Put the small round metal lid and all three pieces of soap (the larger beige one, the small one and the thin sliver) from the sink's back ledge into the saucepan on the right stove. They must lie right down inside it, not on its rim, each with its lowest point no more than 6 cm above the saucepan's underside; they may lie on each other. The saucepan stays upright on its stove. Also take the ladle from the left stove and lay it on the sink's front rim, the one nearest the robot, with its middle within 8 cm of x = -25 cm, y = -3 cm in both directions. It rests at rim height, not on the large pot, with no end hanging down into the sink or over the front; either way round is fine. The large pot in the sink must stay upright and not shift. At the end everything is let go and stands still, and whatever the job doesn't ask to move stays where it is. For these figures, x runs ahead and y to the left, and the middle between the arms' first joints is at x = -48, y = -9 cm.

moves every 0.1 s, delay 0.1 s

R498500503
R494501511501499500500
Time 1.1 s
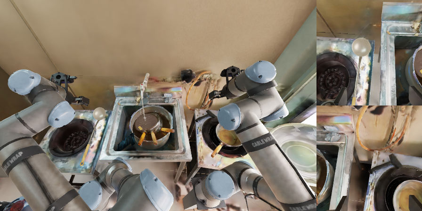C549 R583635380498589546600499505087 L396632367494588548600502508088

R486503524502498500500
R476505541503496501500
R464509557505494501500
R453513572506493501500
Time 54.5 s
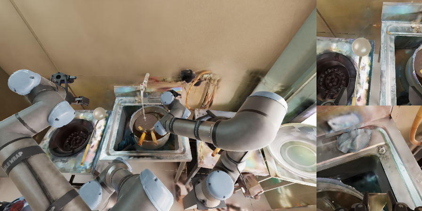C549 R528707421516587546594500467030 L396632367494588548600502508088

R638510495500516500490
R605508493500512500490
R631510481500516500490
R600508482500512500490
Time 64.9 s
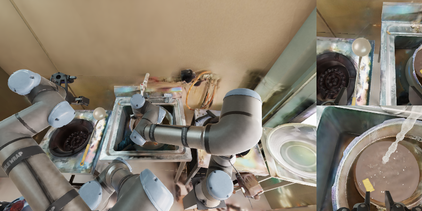C549 R467700394493595531598500521025 L396632367494588548600502508088

R452495536497484496500
R441495546496480496500
R433497555495476496500
R428500563495473496500
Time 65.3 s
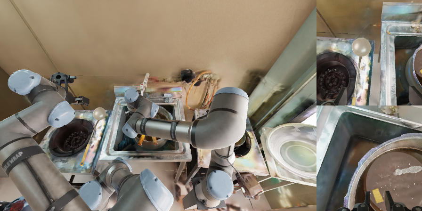C549 R456699401492596528595498532025 L396632367494588548600502508088

R426505569495470496500
R428509573495469497500
R432514574495468497500
R438518574495468498500
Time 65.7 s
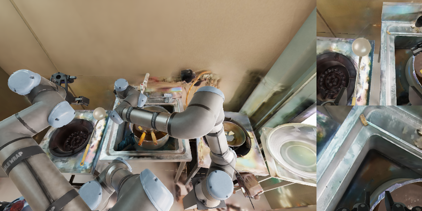C549 R438699416489597522584497554025 L396632367494588548600502508088

R446522571496469499500
R454524566497471500500
R463524559498473500500
R472523550498477500500
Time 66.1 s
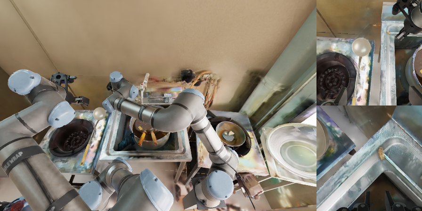C549 R421705435485598515565499576025 L396632367494588548600502508088

R480520540498481500500
R487516529499486500500
R493511518499491500500
R497507510500495500500
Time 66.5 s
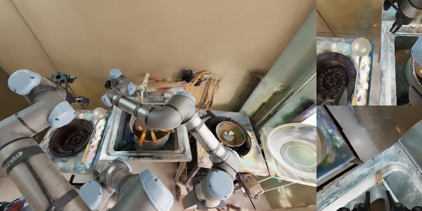C549 R416709443483598511553500585025 L396632367494588548600502508088

R499504505
R500502503
hold
hold
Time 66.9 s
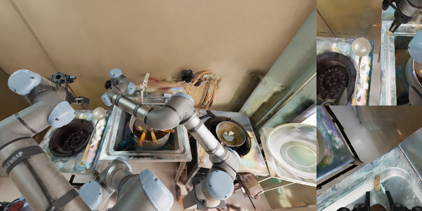C549 R416710445482598511551500586025 L396632367494588548600502508088

hold
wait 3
R498505501
R495510503
R492514505
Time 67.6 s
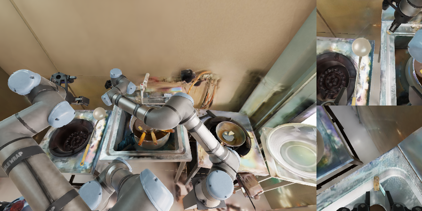C549 R416711445483598511551500586025 L396632367494588548600502508088

R490517507
R489519508
R490516506
R492515505
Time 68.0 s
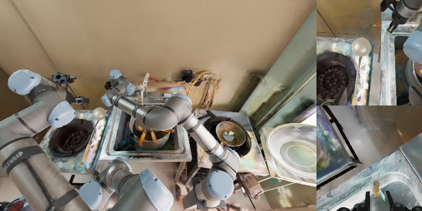C549 R414714446483598511551500586025 L396632367494588548600502508088

R493515503
R494515503
R495516502
R496512501
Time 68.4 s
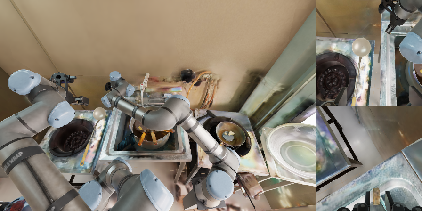C549 R413718448483598511551500586025 L396632367494588548600502508088

R497508501
R497504500
R498502500500500500474
R498501500500500501474
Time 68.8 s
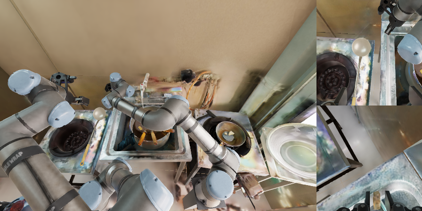C549 R412720448483598511551500586025 L396632367494588548600502508088

R498500499500500501474
hold
R499500499500500500488
R500500499500500500491
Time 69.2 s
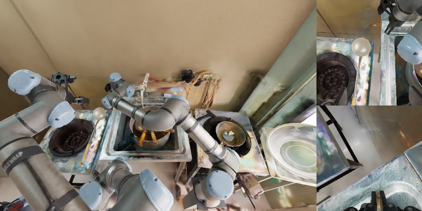C549 R412720448482598511551500586009 L396632367494588548600502508088

R500500499499500500491
R500500499499500500491
hold
hold
hold
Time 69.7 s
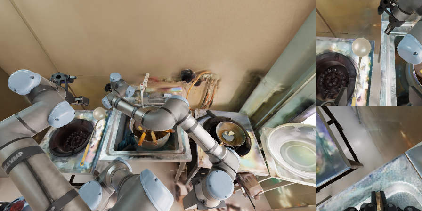C549 R411720448482598510551500586009 L396632367494588548600502508088

hold
R504495499
R506490497
R509485495
R511480494
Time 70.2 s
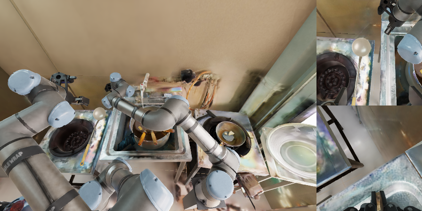C549 R412720448482598510551501586009 L396632367494588548600502508088

R510477492
R511476493
R509479494
R507484496
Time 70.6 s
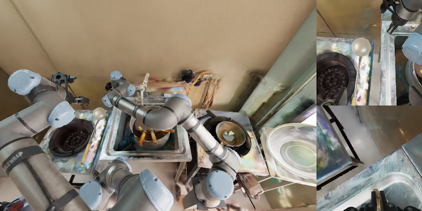C549 R415715446482598510551501586009 L396632367494588548600502508088

R504489498
R502493499
R501495499
R501496500
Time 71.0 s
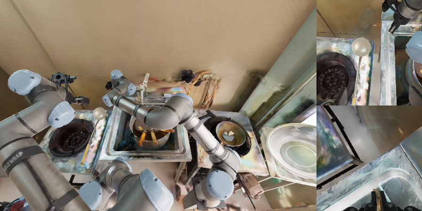C549 R416713445482598510551501586009 L396632367494588548600502508088

R500497500
hold
hold
hold
